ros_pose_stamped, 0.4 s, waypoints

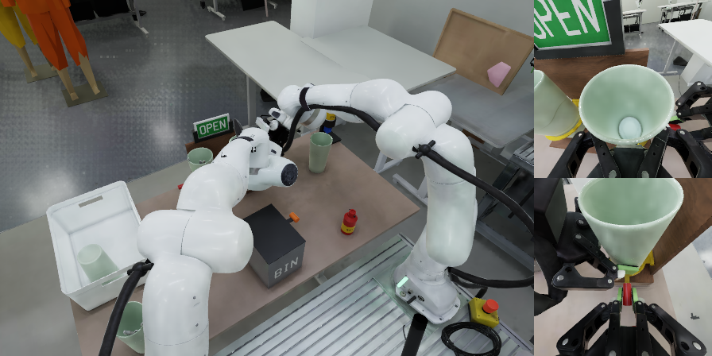R 634 -165 95, 5 64 -77, 100 -8 -1, 17. L 651 -82 128, 87 1 -49, 1 -100 0, 78. Camera -182 337 982, 59 -38 -72, -54 -84 1
right_pose: {position: {x: 0.6345, y: -0.1652, z: 0.0950}, orientation: {x: -0.693, y: -0.635, z: -0.249, w: 0.234}}
right_gripper: {position: 0.0171}
left_pose: {position: {x: 0.6508, y: -0.0818, z: 0.1278}, orientation: {x: -0.863, y: -0.005, z: -0.506, w: 0.005}}
left_gripper: {position: 0.0776}

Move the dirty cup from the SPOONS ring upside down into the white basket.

right_pose: {position: {x: 0.6345, y: -0.1652, z: 0.0950}, orientation: {x: -0.695, y: -0.634, z: -0.247, w: 0.233}}
right_gripper: {position: 0.0001}
left_pose: {position: {x: 0.6507, y: -0.0813, z: 0.1674}, orientation: {x: -0.862, y: -0.005, z: -0.506, w: 0.005}}
left_gripper: {position: 0.0375}
